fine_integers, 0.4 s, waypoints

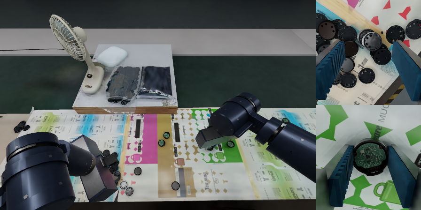R 503 -134 13, 0 0 -100, 26 -97 0, 29. L 391 249 88, 8 -11 -99, -82 -57 0, 43. Camera 291 95 610, 59 -1 -81, -1 -100 1
50329,-13409,1350,31113,4081,33,2874,39051,24878,8772,27251,-14158,1933,4284

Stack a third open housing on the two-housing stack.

49974,-14687,5325,31191,4121,38,2406,39059,24889,8768,27256,-14152,1931,4254
